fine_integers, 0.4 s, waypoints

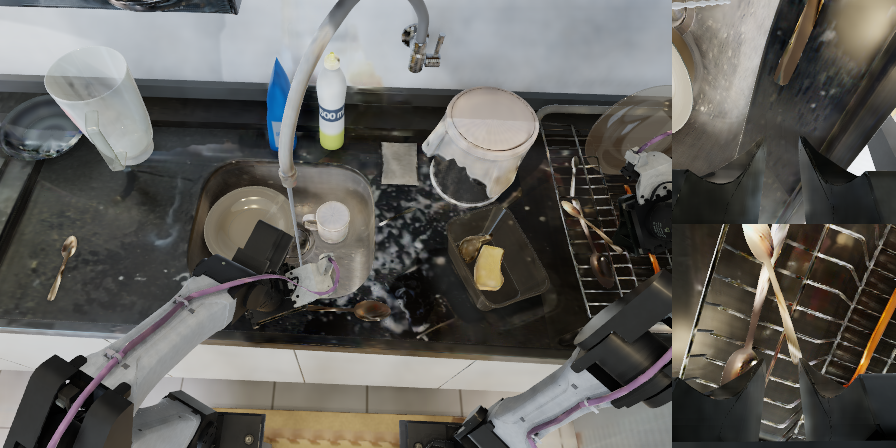R 347 -500 147, 54 14 -83, 39 -91 10, 25. L 222 127 47, 22 -25 -94, -94 -33 -13, 24. Camera -32 0 849, 48 1 -88, 4 -100 1
34713,-49973,14715,-29136,-6449,-9099,2473,22223,12696,4748,24466,-17725,5086,2433

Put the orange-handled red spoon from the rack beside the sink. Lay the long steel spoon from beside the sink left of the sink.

35925,-60513,9567,-30327,-1876,-8666,2504,23731,2090,5729,21083,-20190,5168,2498
